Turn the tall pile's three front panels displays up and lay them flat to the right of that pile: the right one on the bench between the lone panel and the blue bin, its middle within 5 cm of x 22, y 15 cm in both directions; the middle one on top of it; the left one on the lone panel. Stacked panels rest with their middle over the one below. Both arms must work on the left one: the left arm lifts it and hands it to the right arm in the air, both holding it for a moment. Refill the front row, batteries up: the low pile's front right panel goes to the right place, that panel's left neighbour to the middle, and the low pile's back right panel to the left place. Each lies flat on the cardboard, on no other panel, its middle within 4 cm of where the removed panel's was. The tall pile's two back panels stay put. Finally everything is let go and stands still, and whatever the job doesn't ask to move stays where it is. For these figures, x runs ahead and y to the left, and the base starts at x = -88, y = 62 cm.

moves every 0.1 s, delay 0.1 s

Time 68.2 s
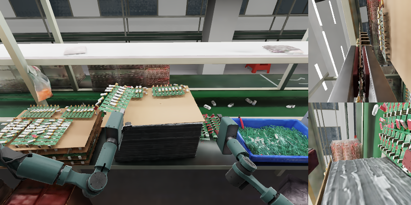C533 R581630398503522597499598478085e612633264 L468595381510486598484597516002e391581311 E500534

L558504510501500497499e555519495
L555503507499499496499e555518491
L552503504498499496499e553516488
L548504501497499496499e550514484
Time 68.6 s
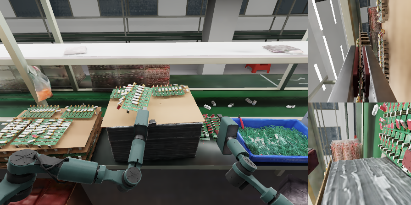C533 R581630398503522597499598478085e612633264 L491596385508485599488598516002e413588308 E500534

L543505498496498496499e548512482
L539505497496498495499e545510480
L535505495495498495499e541508479
L530506494495498496499e537505479
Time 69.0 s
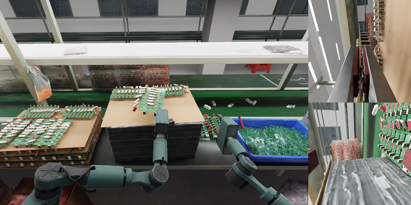C533 R581630398503522597499597478085e612633264 L508597385504490599494599511002e433593301 E500534

L526507493495498497499e533504479
L521507493495498497499e528503481
L517506493495498497499e523501483
L513505494496499498499e517501487
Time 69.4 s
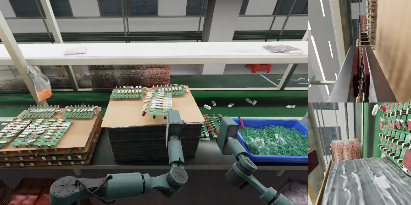C533 R581630398503522597499597478085e612633264 L517600383500497600498600503002e446594293 E500534

L510505495497500499499e512501490
L505503497e507500494
L502501498e503500498
hold
